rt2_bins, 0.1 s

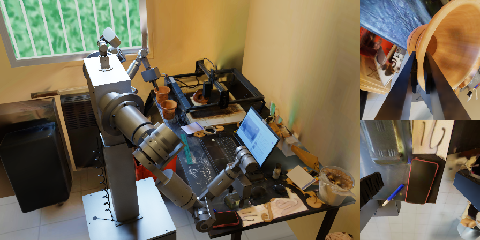R 410 -546 133, 0 -2 -100, -1 -100 2, 96. L 405 673 134, 23 -42 -88, 44 -76 48, 7. Camera -259 -1455 1356, 31 77 -56, 93 -37 0

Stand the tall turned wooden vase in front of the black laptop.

0 128 128 128 128 128 128 0 127 126 149 128 128 128 255
